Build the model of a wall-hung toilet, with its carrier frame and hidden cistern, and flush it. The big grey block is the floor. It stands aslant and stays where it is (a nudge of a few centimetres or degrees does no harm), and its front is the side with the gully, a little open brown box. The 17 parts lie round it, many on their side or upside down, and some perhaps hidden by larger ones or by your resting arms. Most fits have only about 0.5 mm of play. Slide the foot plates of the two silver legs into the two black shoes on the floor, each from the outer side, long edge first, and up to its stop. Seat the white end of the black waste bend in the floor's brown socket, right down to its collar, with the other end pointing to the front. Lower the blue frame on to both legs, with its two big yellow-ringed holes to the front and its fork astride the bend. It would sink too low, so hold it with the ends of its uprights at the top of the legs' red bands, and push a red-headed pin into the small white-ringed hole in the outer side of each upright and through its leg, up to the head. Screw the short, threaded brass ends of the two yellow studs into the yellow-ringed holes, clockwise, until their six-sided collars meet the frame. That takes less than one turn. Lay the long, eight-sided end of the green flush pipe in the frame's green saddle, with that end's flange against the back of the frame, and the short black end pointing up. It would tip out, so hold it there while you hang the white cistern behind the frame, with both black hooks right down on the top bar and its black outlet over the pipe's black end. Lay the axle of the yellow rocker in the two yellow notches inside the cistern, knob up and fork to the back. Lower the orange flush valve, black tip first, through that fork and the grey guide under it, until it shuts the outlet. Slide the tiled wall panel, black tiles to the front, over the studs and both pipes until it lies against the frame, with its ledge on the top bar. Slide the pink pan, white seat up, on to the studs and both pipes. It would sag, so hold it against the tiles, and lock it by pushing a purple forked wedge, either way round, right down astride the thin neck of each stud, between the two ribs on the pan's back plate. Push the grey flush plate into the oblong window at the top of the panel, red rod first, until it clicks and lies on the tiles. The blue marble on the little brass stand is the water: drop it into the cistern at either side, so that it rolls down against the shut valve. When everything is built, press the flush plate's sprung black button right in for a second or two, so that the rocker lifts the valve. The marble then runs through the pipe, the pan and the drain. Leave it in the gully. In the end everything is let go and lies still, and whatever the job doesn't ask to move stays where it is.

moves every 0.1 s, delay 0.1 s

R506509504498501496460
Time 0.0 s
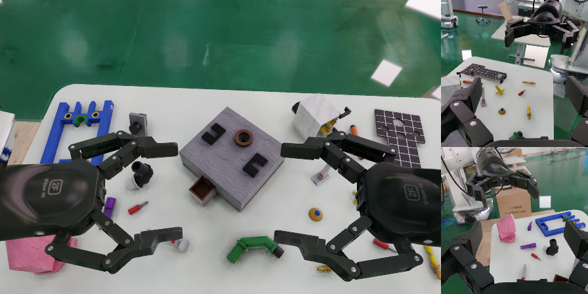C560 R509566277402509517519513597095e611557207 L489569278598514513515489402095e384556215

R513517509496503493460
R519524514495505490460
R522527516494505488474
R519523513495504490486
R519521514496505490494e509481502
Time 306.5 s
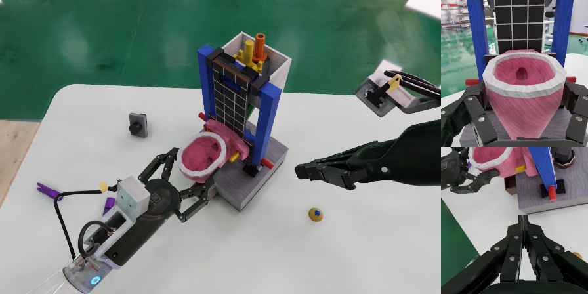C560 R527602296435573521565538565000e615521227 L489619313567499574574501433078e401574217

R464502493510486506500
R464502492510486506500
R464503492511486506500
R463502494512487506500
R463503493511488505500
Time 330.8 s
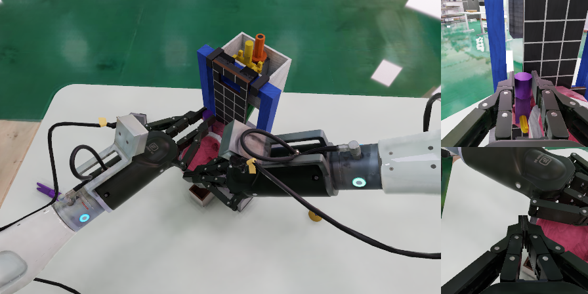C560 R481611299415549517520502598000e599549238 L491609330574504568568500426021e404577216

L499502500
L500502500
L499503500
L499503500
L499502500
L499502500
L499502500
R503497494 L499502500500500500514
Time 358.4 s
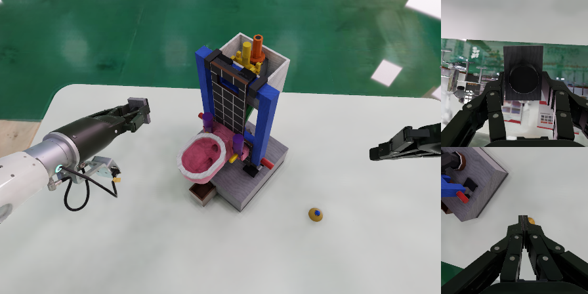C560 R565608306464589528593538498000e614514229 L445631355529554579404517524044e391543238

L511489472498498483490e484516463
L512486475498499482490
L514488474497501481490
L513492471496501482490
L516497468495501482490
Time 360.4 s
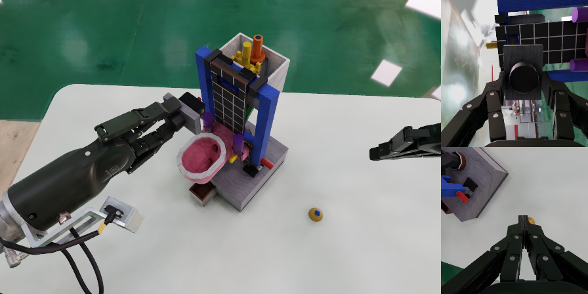C560 R565608306464589528593538498000e614514229 L482585316578500563498600503044e390569200

L512494503
L508498504
L508499503
L508499502
L508499503
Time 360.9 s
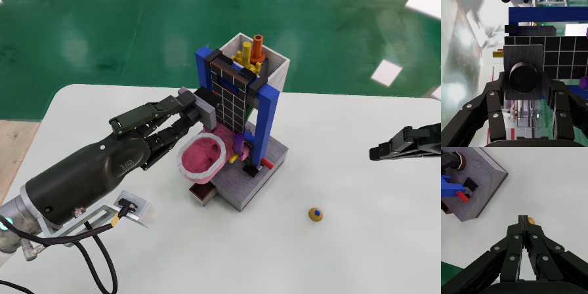C560 R565608306464589528593538498000e614514229 L487583317579498562502600501044e392571203

L506499502
L503498500
L502499499
hold
hold
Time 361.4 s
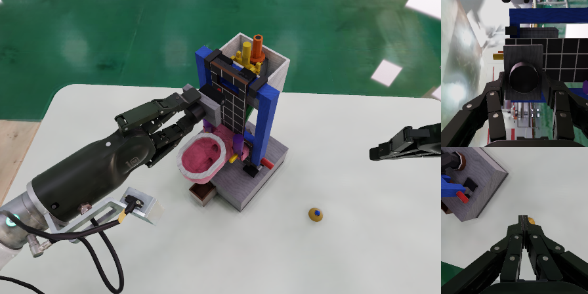C560 R565608306464589528593538498000e614514229 L488582318579497562502600501044e393571204

hold
L503500501500502500490
L505501503
L504499505501502500490
L505499504
L505499505
L504498504
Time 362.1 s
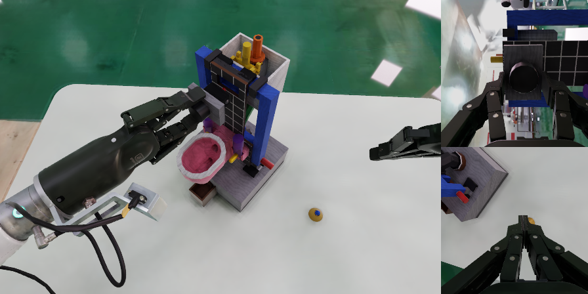C560 R565608306464589528593538498000e614514229 L490583319581497559502600501044e394571207

L503499505
L504500505
L504500504
L504500504
L504500505
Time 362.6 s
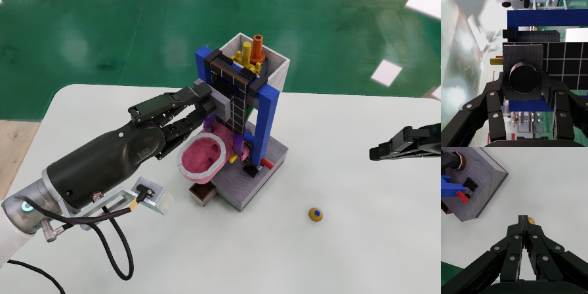C560 R565608306464589528593538498000e614514229 L492583321581497559503600501044e395572209

L503500505
L502499505
L503500504
L504499504
L504499505
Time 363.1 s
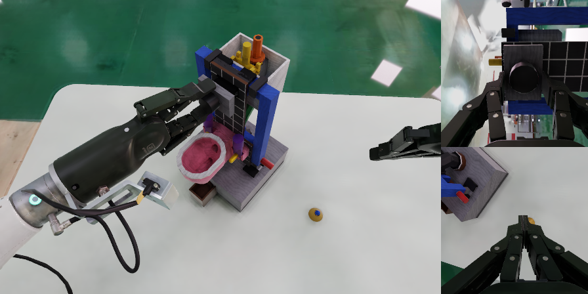C560 R565608306464589528593538498000e614514229 L494583323581497559503600501044e396573211

L504499506
L503500504
L503500503
L503500503
L502500503
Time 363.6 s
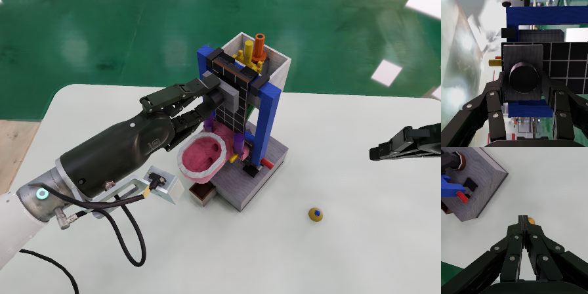C560 R565608306464589528593538498000e614514229 L496583325581497559503600501044e398573213

L502501503
L502501503
L502501503
L502501503
L502501503
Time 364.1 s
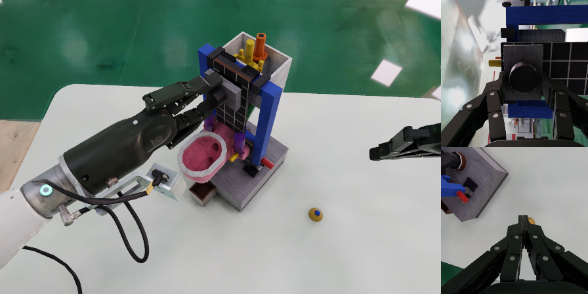C560 R565608306464589528593538498000e614514229 L497583326581497559503600502044e398573214

L500500500
L500500500
hold
hold
hold
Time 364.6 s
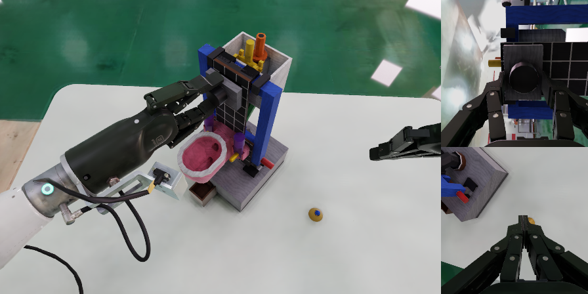C560 R565608306464589528593538498000e614514229 L497583326581497559502600501044e398573214

L499501501500500501490
L497501502499501503490
L499500503
L500500504
L501500504
L501500503
L501500503
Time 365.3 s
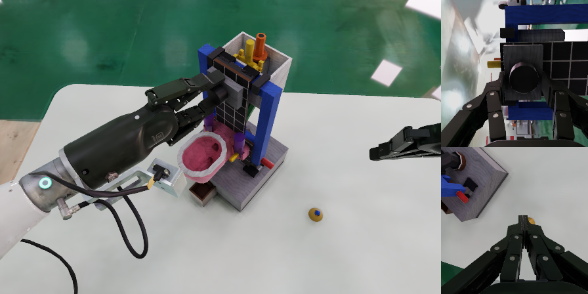C560 R565608306464589528593538498000e614514229 L497583327581500558500600500044e397571216

L501500504
L502500504
L500500500
hold
hold
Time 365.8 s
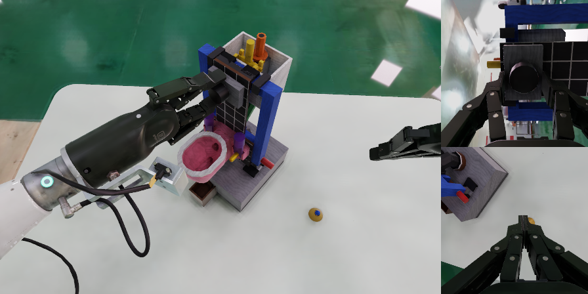C560 R565608306464589528593538498000e614514229 L498583327581500558500600500044e397571216

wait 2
L499500501
L498500502499501501490
L499500502
L500500503
L500500503
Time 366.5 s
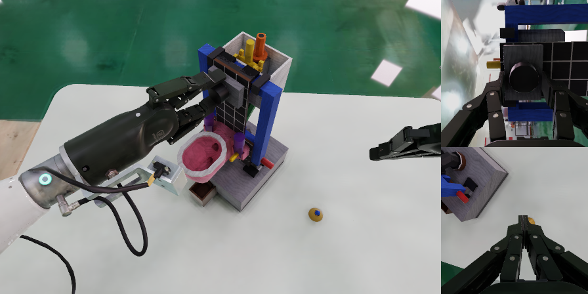C560 R565608306464589528593538498000e614514229 L498583327582501558500600500044e397570217

L500500504
L501500504
L500500500
hold
hold
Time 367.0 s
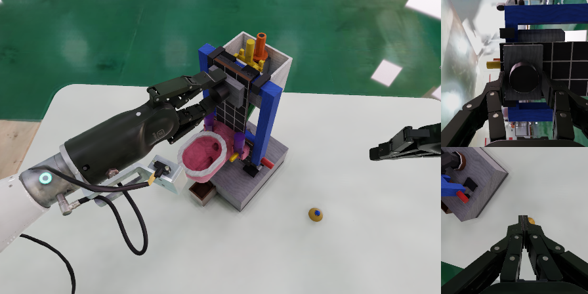C560 R565608306464589528593538498000e614514229 L498583327582501558499600500044e397570217

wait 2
L500500501
L500501501500499500490
L500501502
L501501502
L501500503
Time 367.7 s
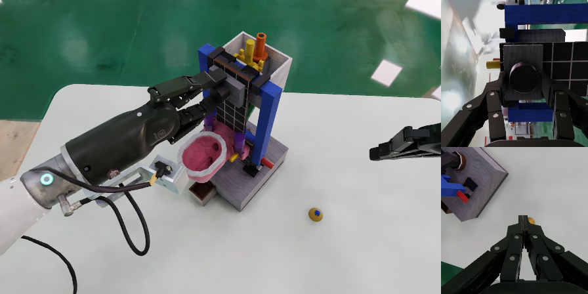C560 R565608306464589528593538498000e614514229 L498583327581501558499600499044e397571217

L501500503
L501500503
L501500503
L502500504
L502500504
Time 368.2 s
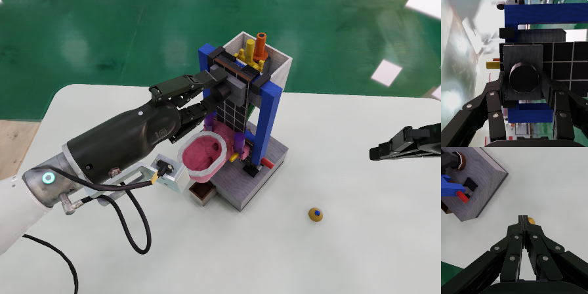C560 R565608306464589528593538498000e614514229 L498583328581501558499600500044e397571217

L502500504
L502500504
L503500504
L503500503
L503500502
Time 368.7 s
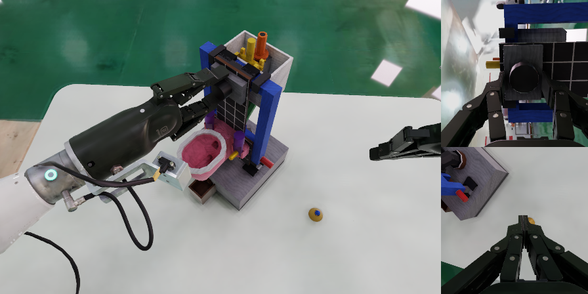C560 R565608306464589528593538498000e613514229 L499583329581501558499600500044e398571218

L502500502
L500500500
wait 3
R497510497499498497520 L500500500
R494520494497496494520 L499500499
R489529490496494492516 L499500499500500500516
R487532490496493491500 L499500499500500500516
R489527492496493492500 L500500500500500500513
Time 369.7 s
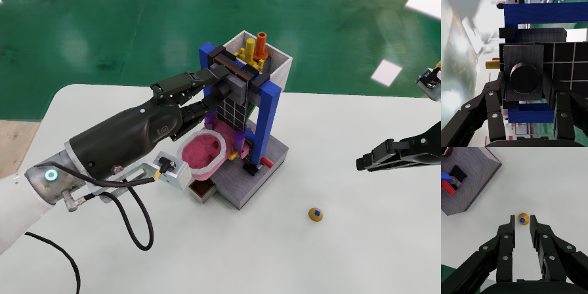C560 R563616303471593522595530501019e610515234 L499583329581501558499600500050e397571218

R489527492496493492500 L493500495
R489531491495493491500 L487500490
R488529490495493492500 L485501489
R487528492495493492500 L484502488
R489529491495493492500 L483501488
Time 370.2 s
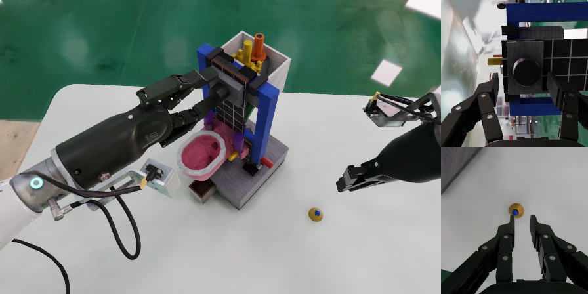C560 R559630299483598512598516510019e601517244 L494582326581500558499600500059e395570215

R488528491495493492500 L484502489
R492517494497496495500 L491502493
R493513495498497497500 L496502496
R496514496498497496500 L499500498
R495514495497497496500
